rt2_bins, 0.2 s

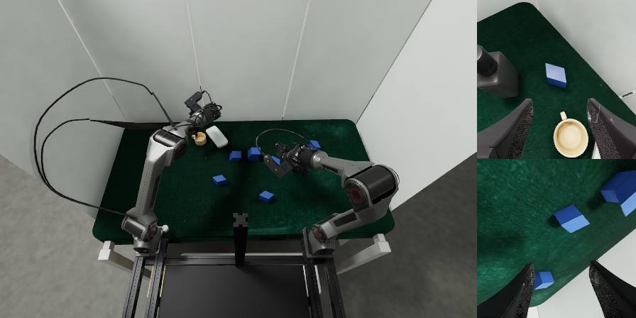R 296 -216 128, 49 -3 -87, 64 69 33, 60. L 500 216 130, 36 59 -72, 83 -55 -3, 59. Camera -242 -12 941, 56 0 -83, 0 -100 0

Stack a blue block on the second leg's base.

0 136 140 120 98 133 178 101 137 145 111 123 128 137 103
